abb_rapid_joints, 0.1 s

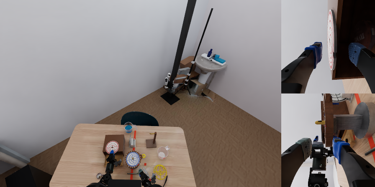R joints -31 7 -1 84 89 38 -17, 184 -69 124, 85 52 -7, -6 -4 -100, 35. L joints 5 -22 27 77 69 28 20, 314 163 124, 100 3 -9, -9 -1 -100, 43. Camera -54 -70 1204, 71 1 -71, 2 -100 1
T_ROB_R: MoveAbsJ [-30.7,7.4,-0.6,84.0,89.5,38.5,-16.9], vmax, fine, tool0;
T_ROB_R: g_MoveTo 34.9;
T_ROB_L: MoveAbsJ [5.3,-21.7,26.7,77.0,69.3,28.0,19.7], vmax, fine, tool0;
T_ROB_L: g_MoveTo 42.8;

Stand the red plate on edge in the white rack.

T_ROB_R: g_MoveTo 35.6;
T_ROB_L: MoveAbsJ [7.5,-22.3,26.5,77.3,69.9,30.9,19.9], vmax, fine, tool0;
T_ROB_L: g_MoveTo 30.0;
